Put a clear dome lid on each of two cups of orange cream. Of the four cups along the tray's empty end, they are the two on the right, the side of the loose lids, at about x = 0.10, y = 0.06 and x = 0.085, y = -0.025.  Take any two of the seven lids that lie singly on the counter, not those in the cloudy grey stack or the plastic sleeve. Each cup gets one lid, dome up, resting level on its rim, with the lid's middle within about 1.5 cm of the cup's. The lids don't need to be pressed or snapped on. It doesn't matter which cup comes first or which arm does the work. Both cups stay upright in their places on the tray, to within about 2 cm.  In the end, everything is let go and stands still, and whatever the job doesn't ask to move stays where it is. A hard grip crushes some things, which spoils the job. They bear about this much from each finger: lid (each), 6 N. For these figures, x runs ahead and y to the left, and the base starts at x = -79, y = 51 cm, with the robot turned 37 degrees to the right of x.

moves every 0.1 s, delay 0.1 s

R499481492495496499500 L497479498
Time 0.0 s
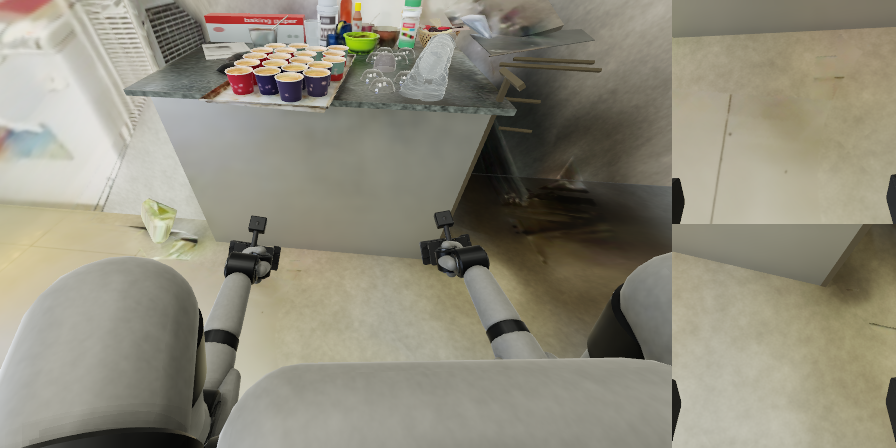C545 R581657386511566574597478505089e577603268 L443660379486568572598520500089e454604263

R498461484491491498500 L495455499
R496447481490487497500 L491438500
R495446480489486497500 L489438499
R494448478487486497500 L492439498
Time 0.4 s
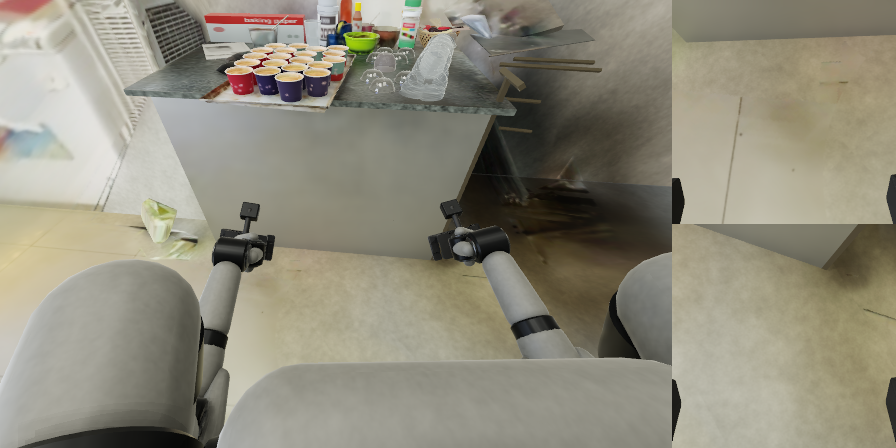C545 R582641378506576564595476520089e587598267 L440641377485568572598520501089e451604261

R495446479488486496500 L493440498
R495445480488486496500 L493437499
R495446479488486497500 L493436500
R497445478488487497500 L494437499
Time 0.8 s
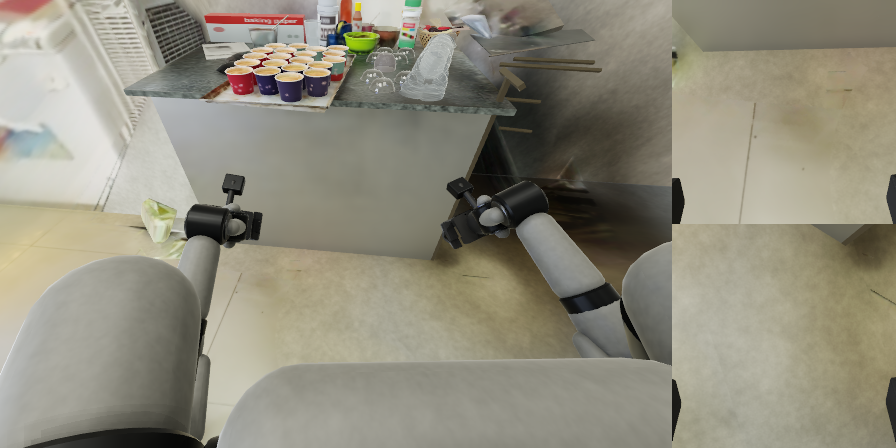C545 R581620369499586551589477540089e602583271 L436619375485569571598520501089e445600263

R497445478488487496500 L494436499
R497445477488487496500 L494435499
R499443477488487495500 L493435499
R505441479489488494500 L494435499
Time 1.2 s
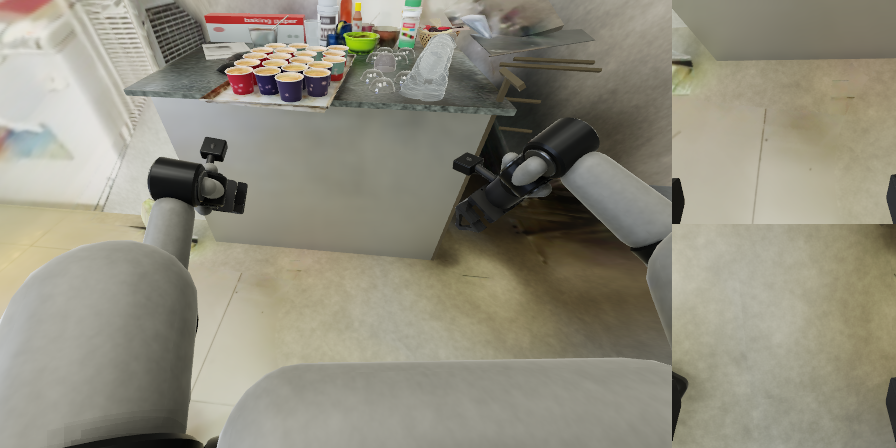C545 R579599360494594534578483560089e613556275 L432596373486569571598519501089e439593269

R504442478488488495500 L494435499
R503441479488489496500 L488435497502502501500
R504458491496494496500 L488454498500499502500e484462504
R502454493496493497500e493433491 L489453499501500502500
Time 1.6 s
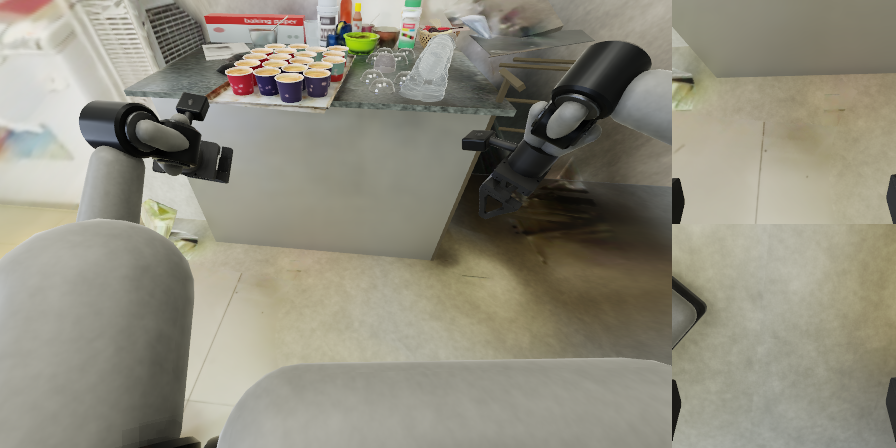C545 R580582352497598520568488572089e616528274 L430576372487566574598520499089e431583274

R499473492495494499500e495447495 L498470499499499500500
R500456489494493498500 L494461497500500500500
R502463497498495498500 L496469498499498501500
R499459488494493498500 L494458498501501501500
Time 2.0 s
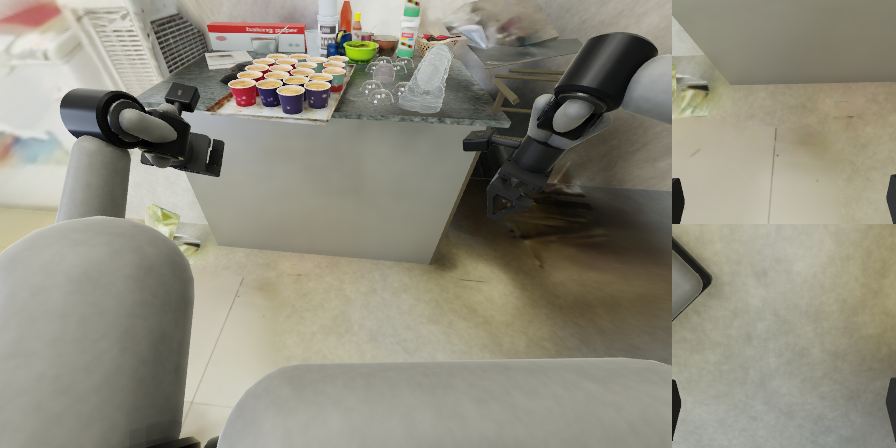C545 R580582348498599511561492579089e614520272 L428575372488566574598519499089e428581273

R500473491496495499500 L497468498499499500500
R499466490495494498500e495454496 L495465497e498465498
R499460488493492498500e494447496 L493458498500499501500e497458498
R498467491495494499500 L496466498498497500500e502464498
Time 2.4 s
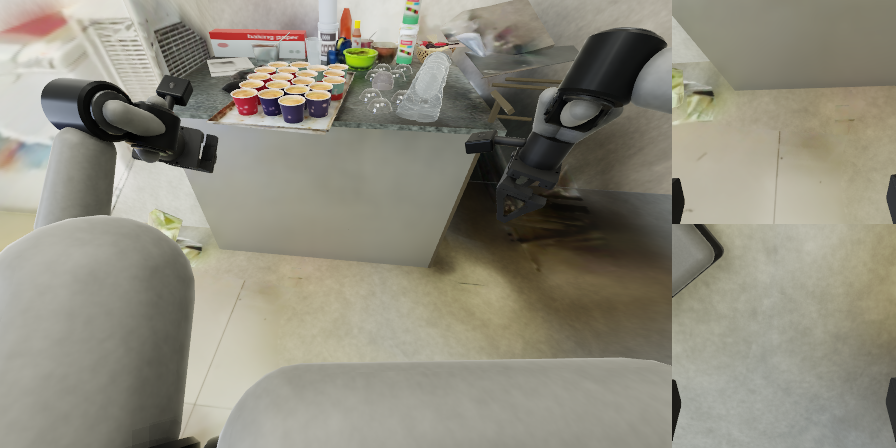C545 R580581341499600498555502584089e612514270 L427572370489566574598519497089e426579273

R497476504502497499500 L498482499498496500500e505477498
R498495500 L501492500498497500500e506487499
R496499497 L504497499
R495495499e500499501 L504496500
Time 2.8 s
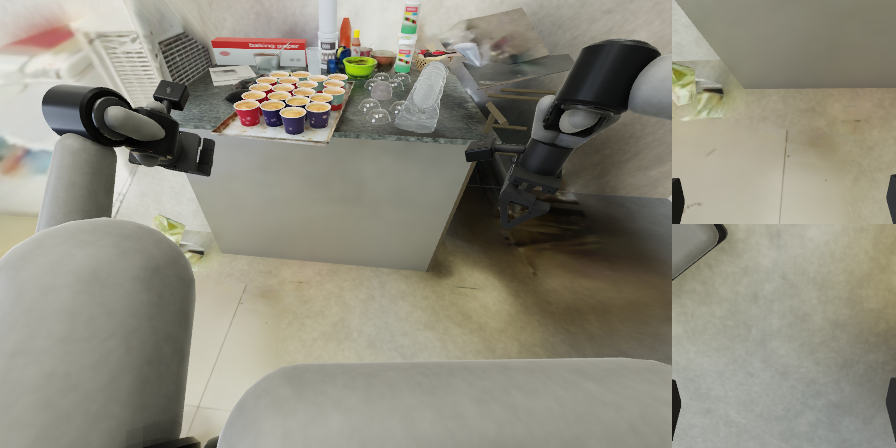C545 R582585342501600500554499584089e612514270 L426576370486567573598520500089e427581272

R494495501e500503500 L502495501
R498501499 L502497501
R502503499 L502498501
L502498500
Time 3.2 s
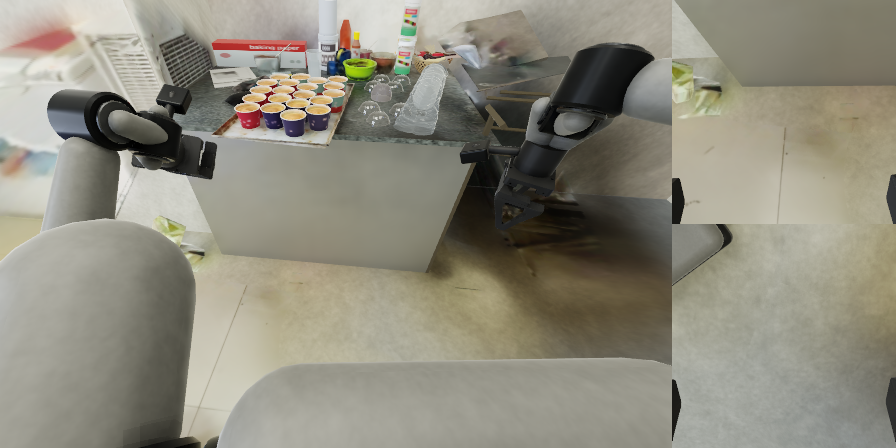C545 R579584342500600501552499585089e612514270 L426576370486567573598520500089e427581272

L502498500
L501498500
R500498501
R500498501
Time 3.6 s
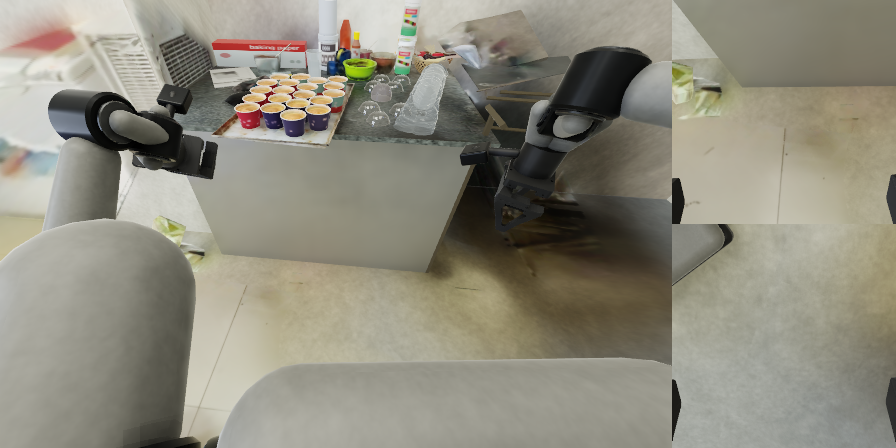C545 R580585342500600501552500585089e612515271 L426576370486567573598520500089e427581272

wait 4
B505500502
B510499504
B515498505
B518498505
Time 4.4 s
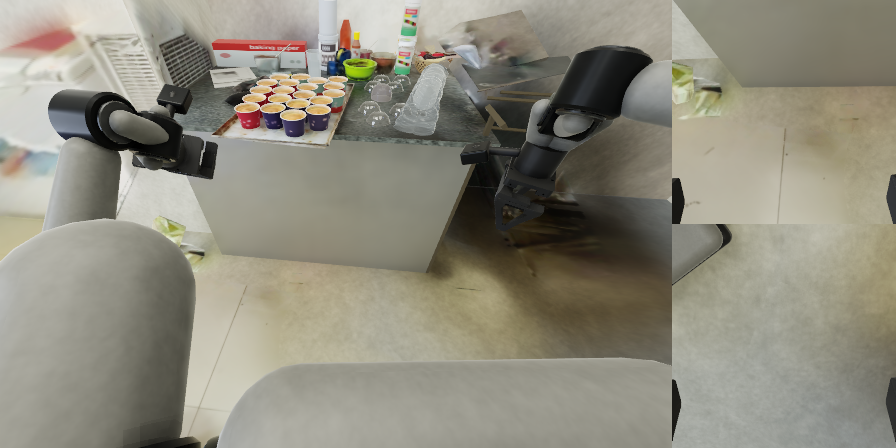C545 R580585343500600501552499585089e612515271 L426576370486567573598520500089e427581272

B519497505
B519497505
B519497505
B520497505
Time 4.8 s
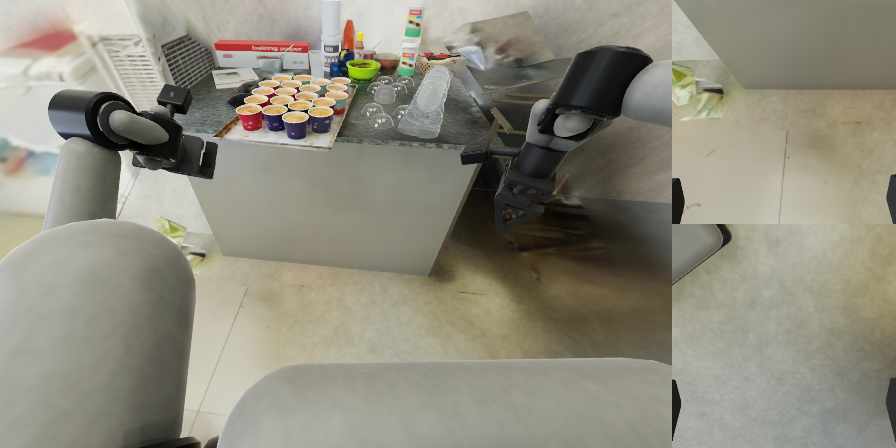C545 R580585343500600501552499585089e612515270 L426576370486567573598520500089e427581272

B520497505
B520497506
B520497506
B520497506
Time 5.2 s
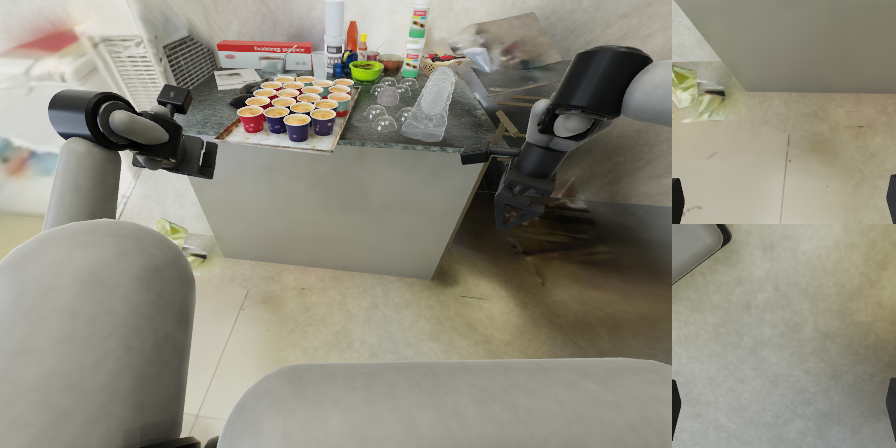C545 R580585343500600501552499585089e612515270 L426576370486567573598520500089e427581272

B519497505
B519496505
B519496505
B519496505
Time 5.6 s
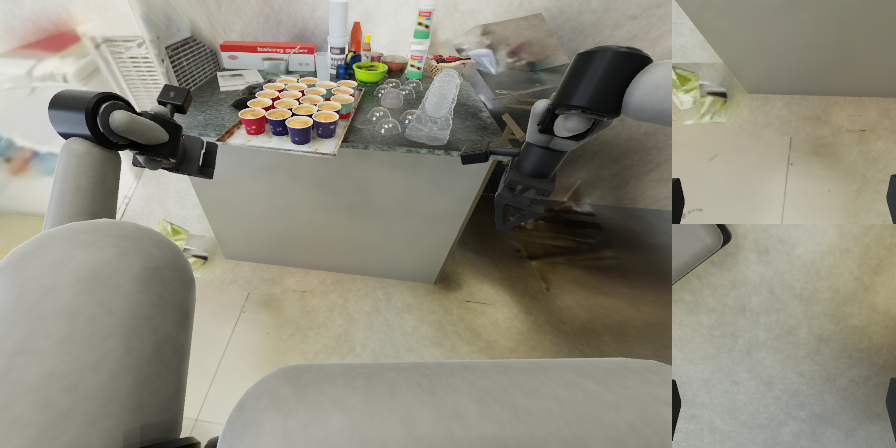C545 R580585343500600501552499585089e612515270 L426576370486567573598520500089e427581272

B520497506
B520497506
B520497506
B520497505
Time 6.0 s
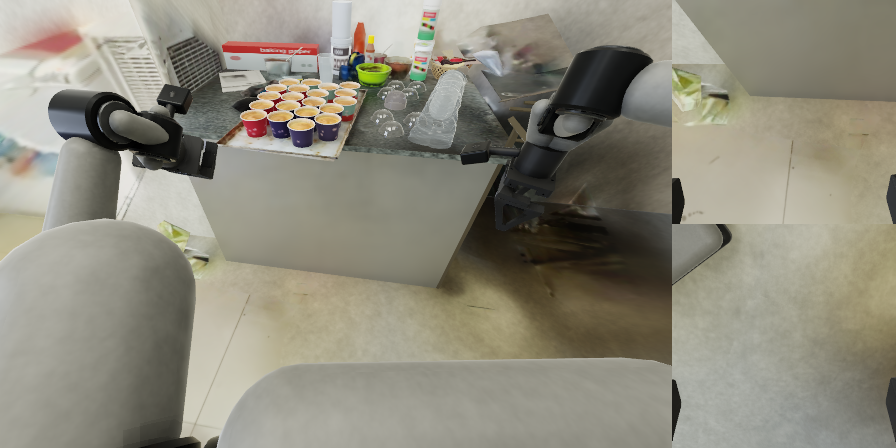C545 R580585343500600501552499585089e612515270 L426576370486567573598520500089e427581272

B520497505
B519497505
B519497505
B519497506
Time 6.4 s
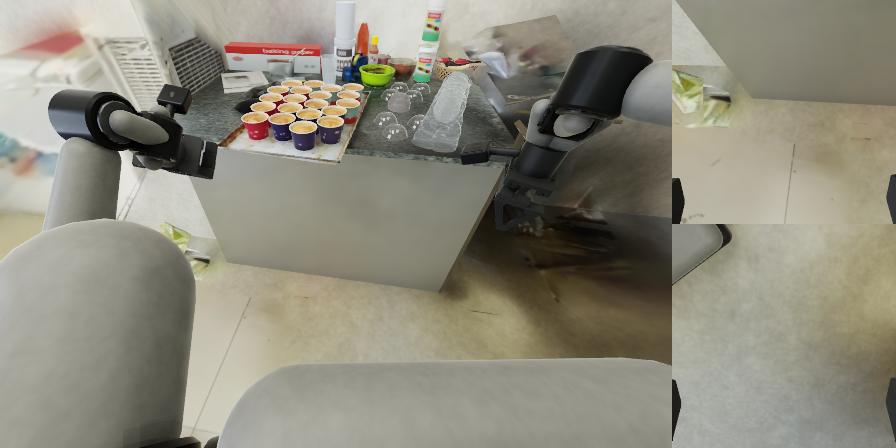C545 R580585343500600501552499585089e612515270 L426576370486567573598520500089e427581272

B519496506
B520496505
B520496505
B520497505
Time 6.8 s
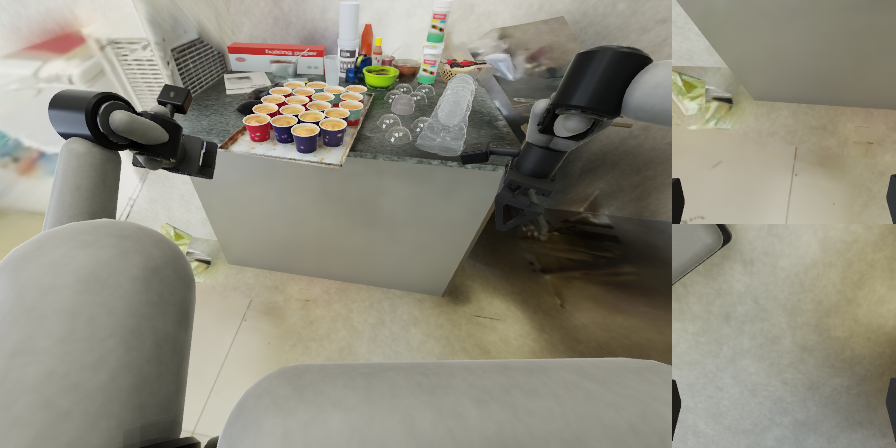C545 R580585343500600501552499585089e612515270 L426576370486567573598520500089e427581272

B520497505
B519497506
B519497506
B519497506
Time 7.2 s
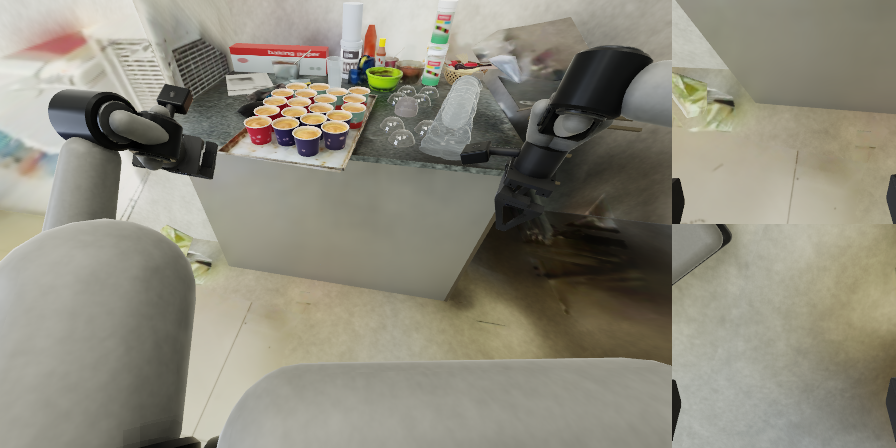C545 R580585343500600501552499585089e612515270 L426576370486567573598520500089e427581272

B519497505
B520497505
B520496505
B520496505
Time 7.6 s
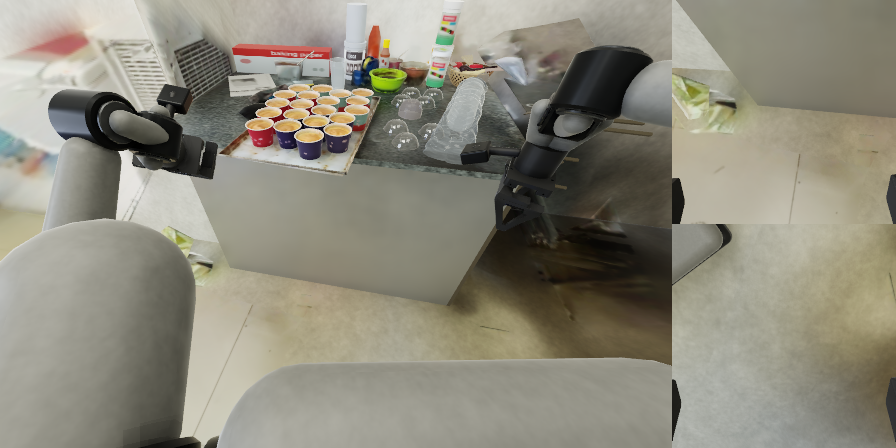C545 R580585343500600501552499585089e612515270 L426576370486567573598520500089e427581272

B520496506
B519497506
B519497505
B519497505
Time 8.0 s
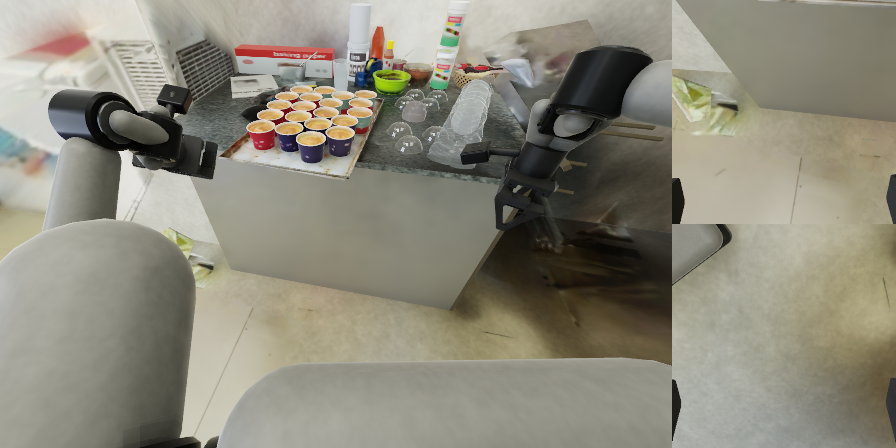C545 R580585343500600501552499585089e612515270 L426576370486567573598520500089e427581272

B519497506
B520497505
B520497505
B520497506
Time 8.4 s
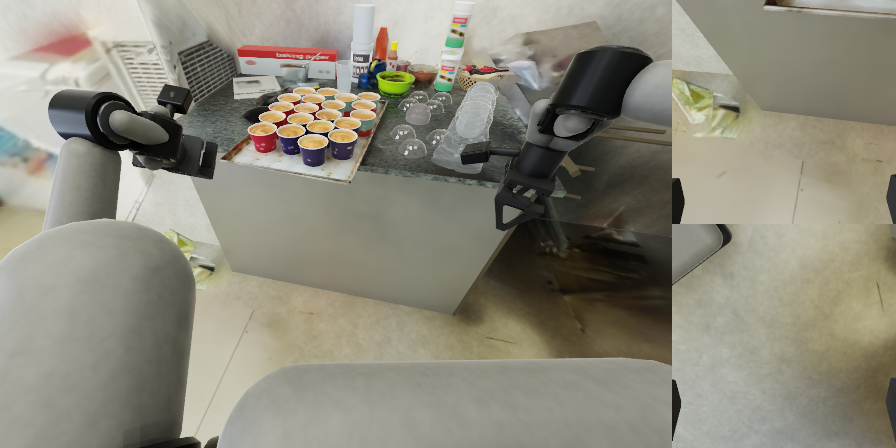C545 R580585343500600501552499585089e612515270 L426576370486567573598520500089e427581272

B520497505
B519497505
B519497506
B519497506
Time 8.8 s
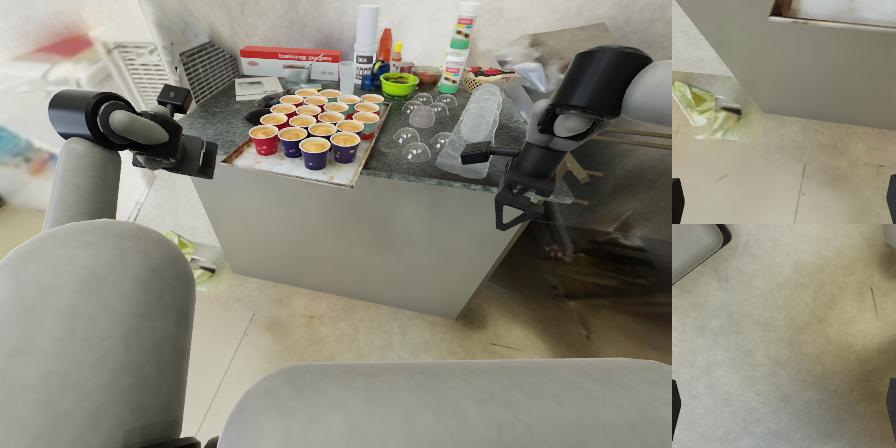C545 R580585343500600501552499585089e612515270 L426576370486567573598520500089e427581272

B519497506
B520497505
B520497505
B520497505
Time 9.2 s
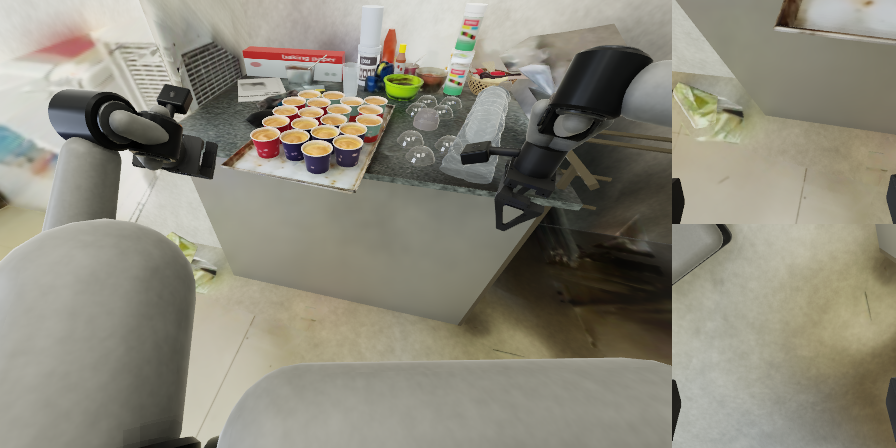C545 R580585343500600501552499585089e612515270 L426576370486567573598520500089e427581272

B520497505
B519497506
B519497506
B519497506
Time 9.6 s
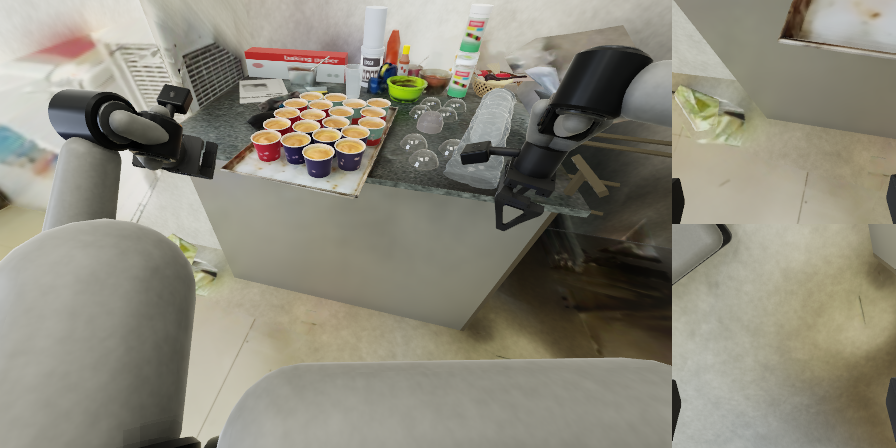C545 R580585343500600501552499585089e612515270 L426576370486567573598520500089e427581272

B519497505
B520497505
B520498505
B520498505
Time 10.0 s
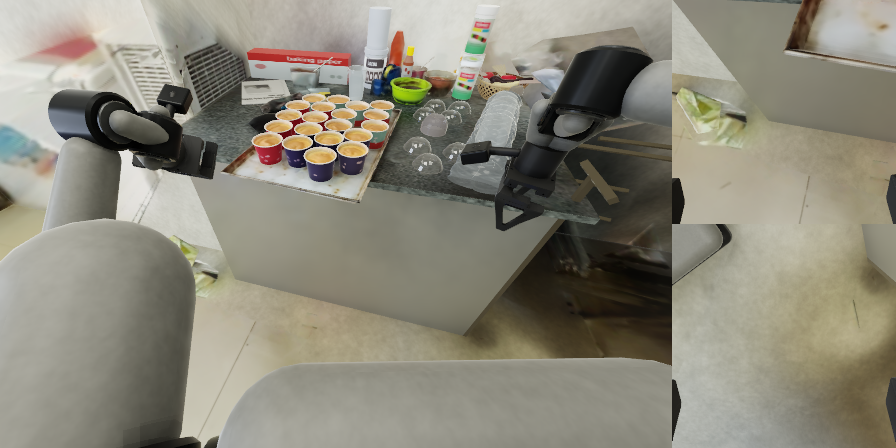C545 R580585343500600501552499585089e612515270 L426576370486567573598520500089e427581272

B520498506
B520498506
B520498506
B519498505
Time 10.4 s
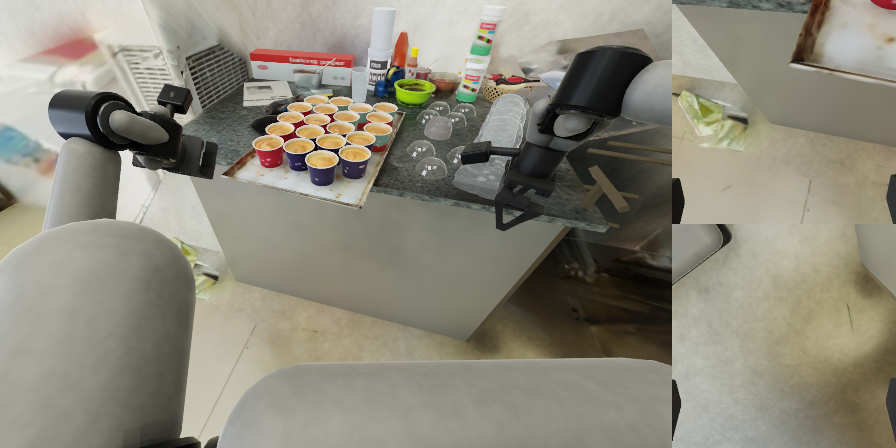C545 R580585343500600501552499585089e612515270 L426576370486567573598520500089e427581272

B519498505
B519499505
B520499505
B520499506
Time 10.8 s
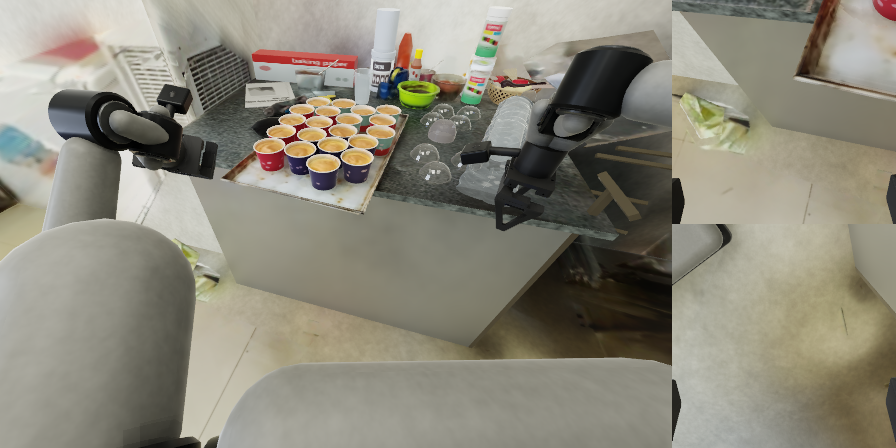C545 R580585343500600501552499585089e612515270 L426576370486567573598520500089e427581272

B520499506
B520498506
B520498505
B520498505
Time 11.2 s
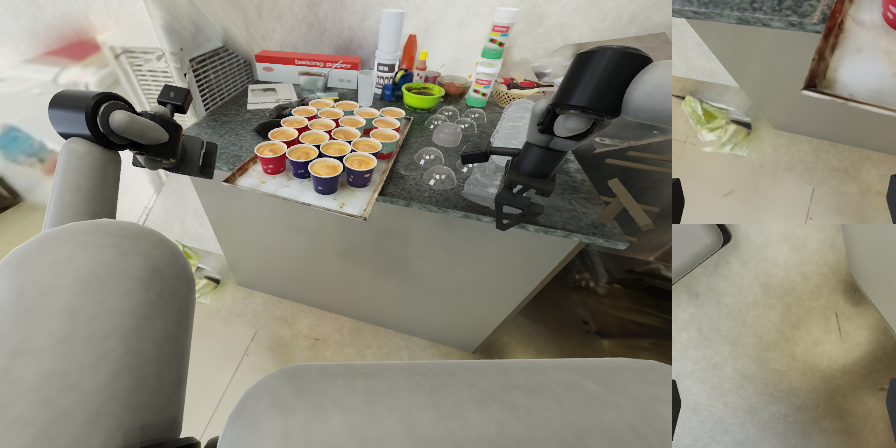C545 R580585343500600501552499585089e612515270 L426576370486567573598520500089e427581272

B520499505
B520499505
B520499506
B520499506
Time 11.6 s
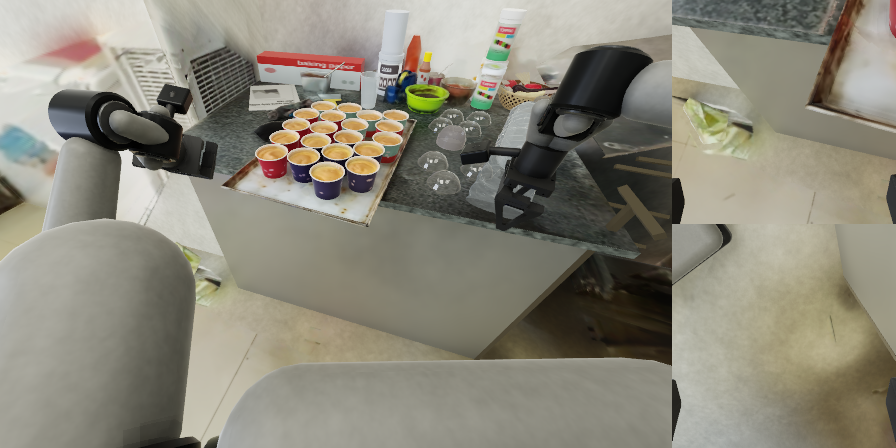C545 R580585343500600501552499585089e612515270 L426576370486567573598520500089e427581272

B519498505
B519498505
B519498505
B520499506
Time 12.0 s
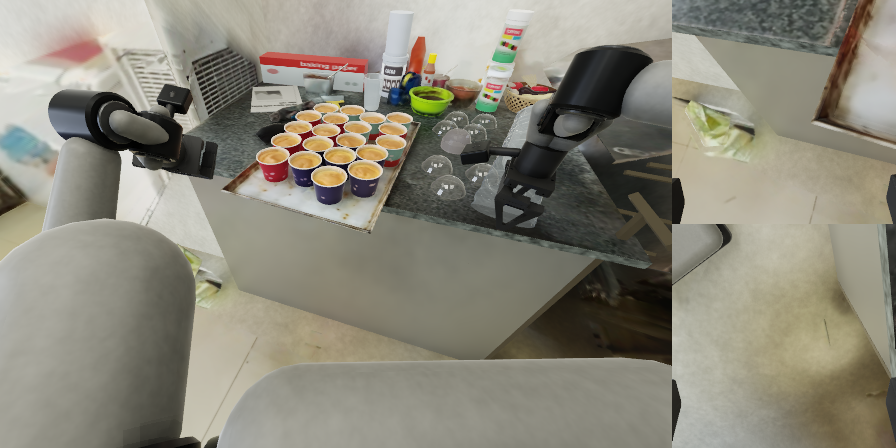C545 R580585343500600501552499585089e612515271 L426576370486567573598520500089e427581272

B520499506
B520499506
B520499505
B520498505
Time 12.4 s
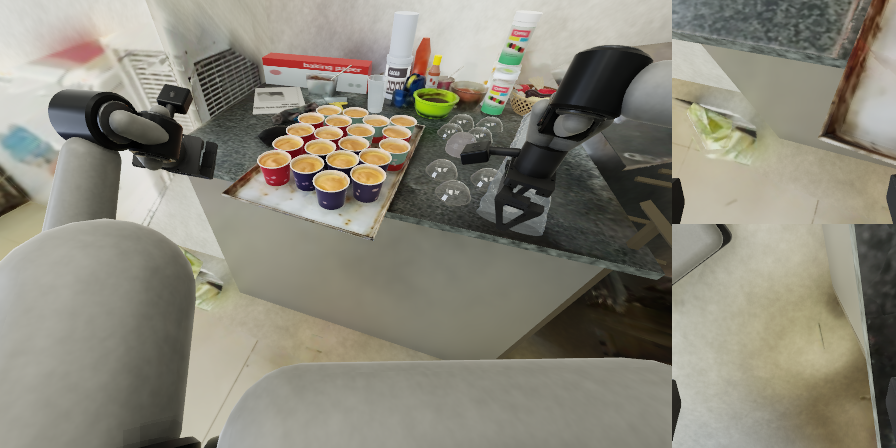C545 R580585343500600501552499585089e612515270 L426576370486567573598520500089e427581272

B520498505
B520498505
B520498506
B520499506
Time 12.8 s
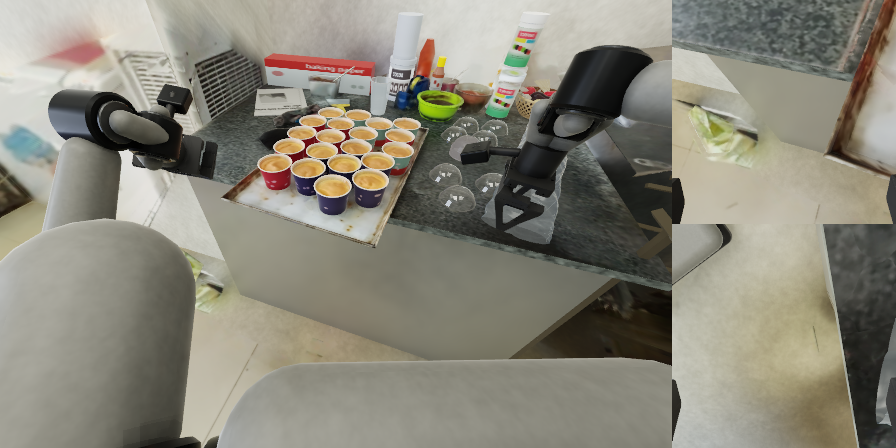C545 R580585343500600501552499585089e612515270 L426576370486567573598520500089e427581272

B520499506
B520499505
B520499505
B519498505
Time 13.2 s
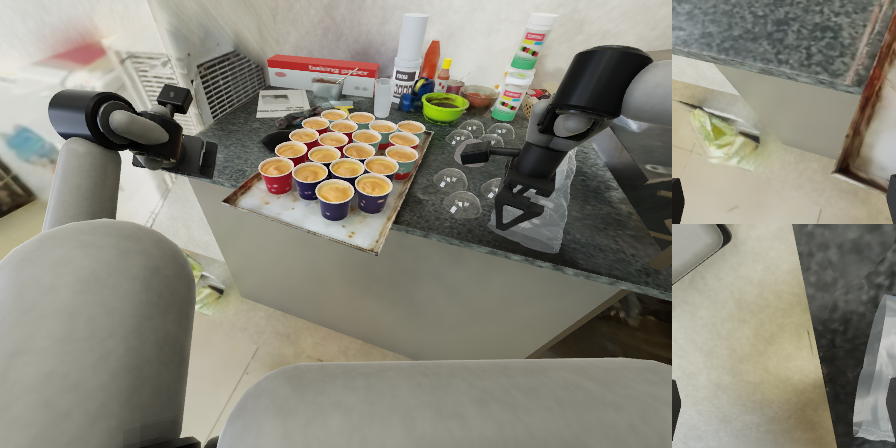C545 R580585343500600501552499585089e612515270 L426576370486567573598520500089e427581272

B519498505
B519498505
B520498505
B520499506
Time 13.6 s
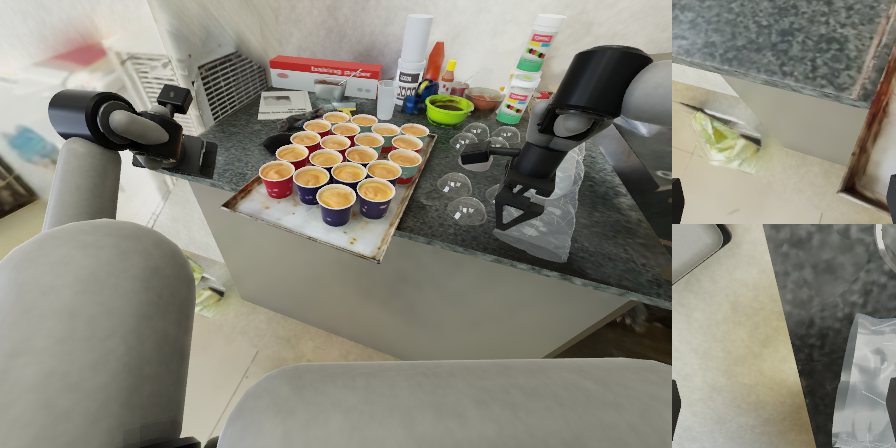C545 R580585343500600501552499585089e612515270 L426576370486567573598520500089e427581272

B520499506
B520499505
B520499505
B520498505
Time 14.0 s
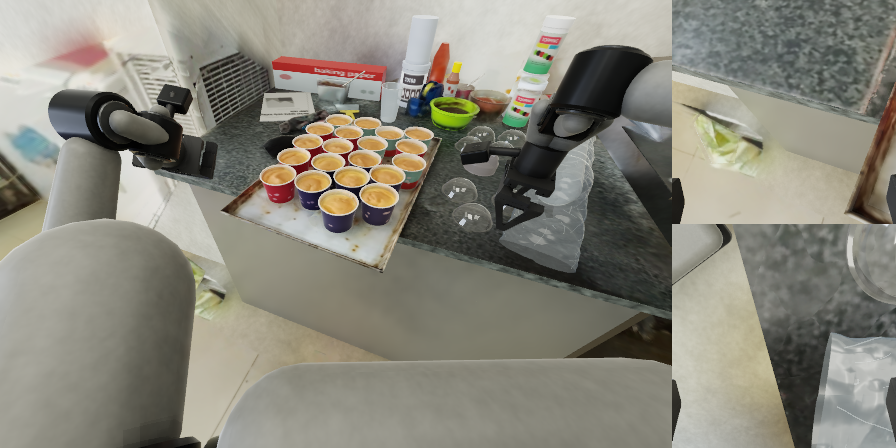C545 R580585343500600501552499585089e612515270 L426576370486567573598520500089e427581272

B520498506
B520498506
B520498505
B520499505
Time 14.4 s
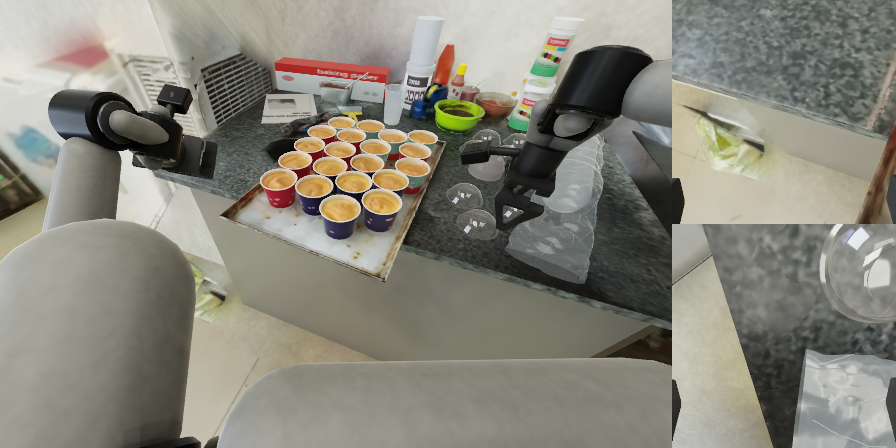C545 R580585343500600501552499585089e612515270 L426576370486567573598520500089e427581272

B520499505
B520499506
B520498506
B519498506
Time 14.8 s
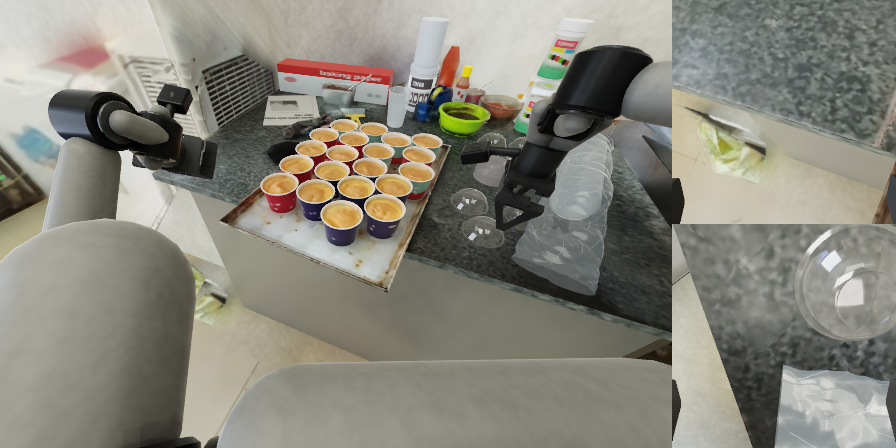C545 R580585343500600501552499585089e612515270 L426576370486567573598520500089e427581272

B519498505
B519498505
B515499504
B510500502
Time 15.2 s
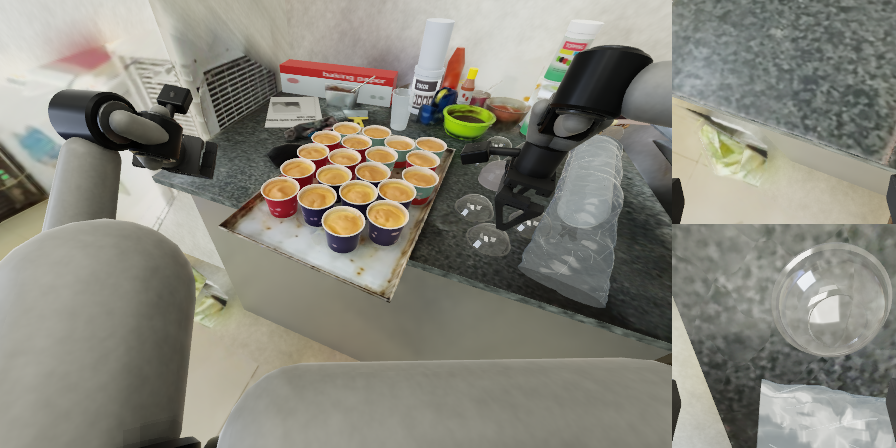C545 R580585343500600501552499585089e612515270 L426576370486567573598520500089e427581271

B506500501
hold
hold
hold
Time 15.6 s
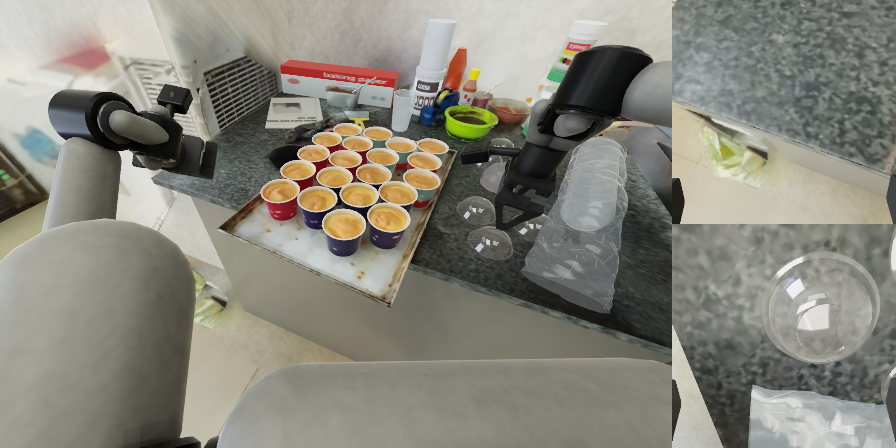C545 R580585343500600501552499585089e612516271 L426576370486567573598520500089e427581272

hold
R505512505
R511524510
R512523511
R510523510
R507524512
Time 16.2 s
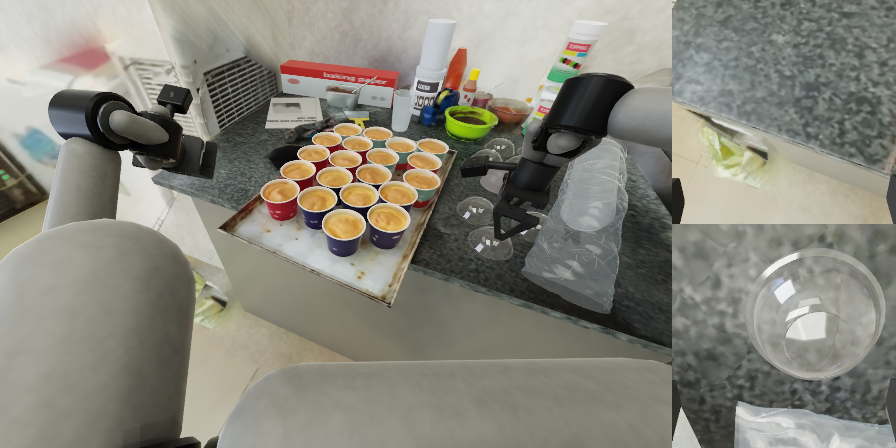C545 R583594344500600499553501585089e613520272 L426576370486567573598520500089e427581272

R508523512
R506520506
R503514506
R502511506
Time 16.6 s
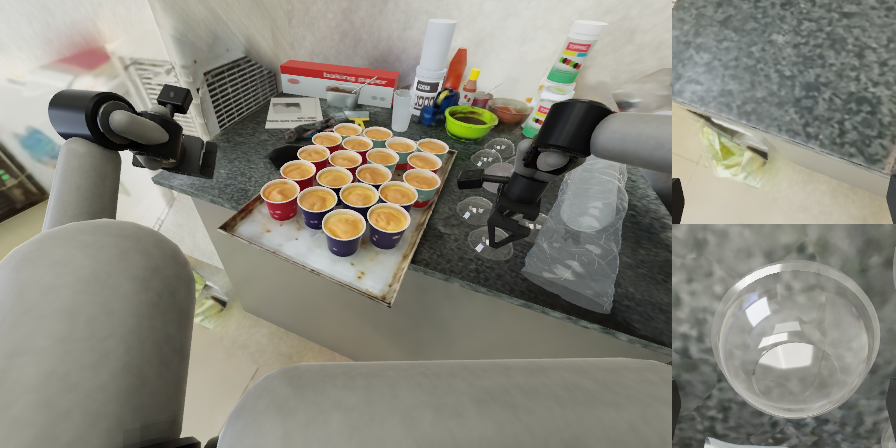C545 R585602346500600499553501585089e613524274 L426576370486567573598520500089e427581272

R501511505
R501509504
R501507504
R501506504
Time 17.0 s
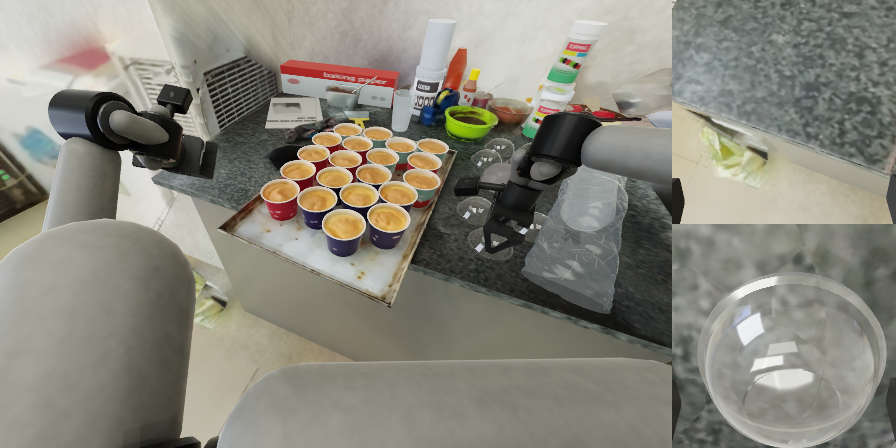C545 R585606347500600499552501585089e613526275 L426576370486567573598520500089e427581272

R501506504
R501506504
R501504505
R501501504
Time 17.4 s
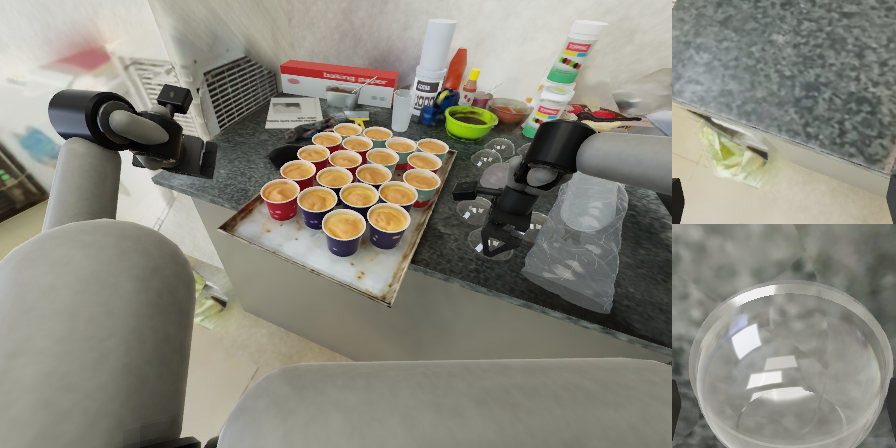C545 R585609347500600499552501585089e613527276 L426576370486567573598520500089e427581272

R501498504
R501498504
R501498504
R501498504
R501498503
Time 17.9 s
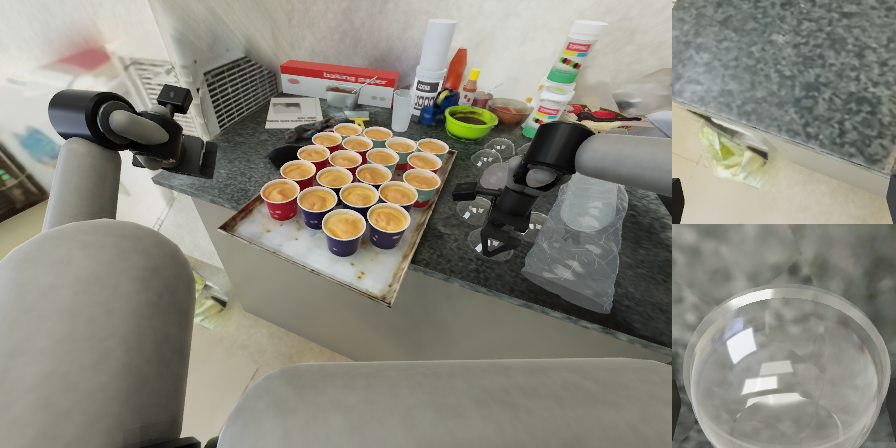C545 R585609347500600500552500585089e613528276 L426576370486567573598520500089e427581272

hold
hold
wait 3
R500499500500500500491
R500499500500500500491
